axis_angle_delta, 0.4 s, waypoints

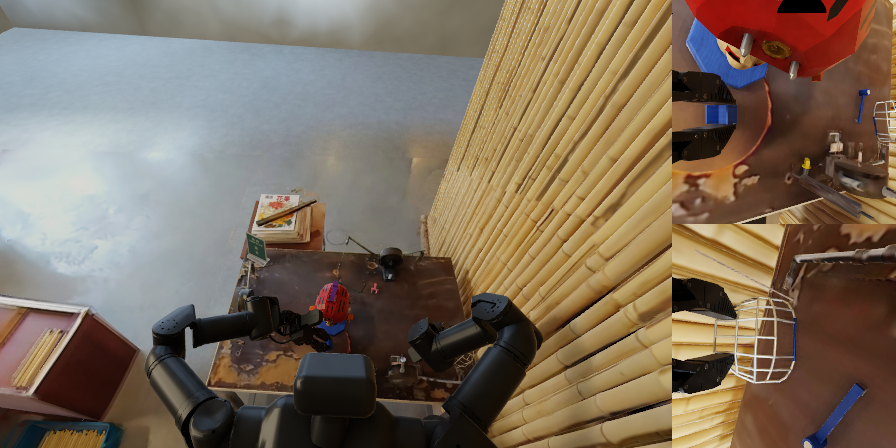R 380 -475 93, 22 -69 -69, 94 35 -4, 45. L 363 27 38, 5 -59 -81, -100 -10 0, 25. Camera -99 -3 1261, 66 1 -75, 5 -100 2

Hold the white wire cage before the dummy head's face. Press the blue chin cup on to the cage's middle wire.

right position: 0.0 0.0 4.1; rotation: 0.29 0.96 0.02 0.1; gripper: 0.0
left position: -0.2 2.1 3.4; rotation: 0.23 0.81 0.53 0.3; gripper: 0.0
